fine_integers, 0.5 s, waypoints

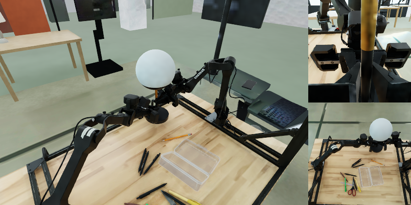R 262 -175 156, 4 98 -18, 100 -4 -2, 13. L 261 -175 110, -2 -98 -20, 100 -1 -1, 13. Camera -359 339 714, 64 -51 -57, -62 -78 0
26188,-17541,15615,-13810,-13057,-11290,1319,26124,-17531,11001,13629,13557,-11256,1323

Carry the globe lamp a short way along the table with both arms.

26001,-17471,11692,-13753,-13106,-11298,0,26010,-17522,6879,13616,13514,-11215,0
